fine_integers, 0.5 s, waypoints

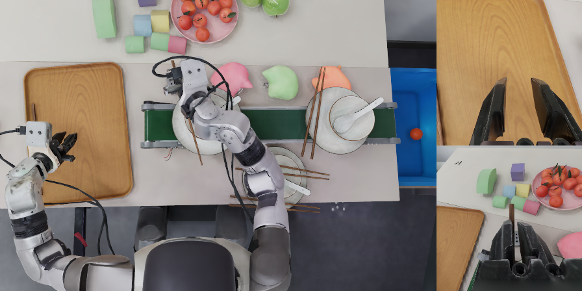R 409 35 201, 74 40 -55, 34 -92 -21, 5. L 285 305 82, 65 -22 -72, -10 -97 21, 26. Camera 162 1 934, 12 -8 -99, 0 -100 8
40939,3544,20145,-24769,-2937,-12518,495,28489,30502,8209,27176,-309,10318,2567

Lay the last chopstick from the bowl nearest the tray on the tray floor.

41440,4144,22857,-22373,-1454,-14093,0,29561,24018,11214,24930,-1246,11595,2634
